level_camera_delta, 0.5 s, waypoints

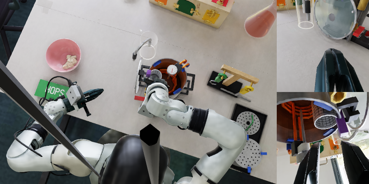R 57 755 191, 4 80 60, -92 -21 34, 26. L -135 851 174, 88 18 44, 46 -10 -88, 0. Camera 936, 0 98 20, 100 0 0

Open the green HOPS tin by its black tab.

R536486480470535554501 L386529414492446514500
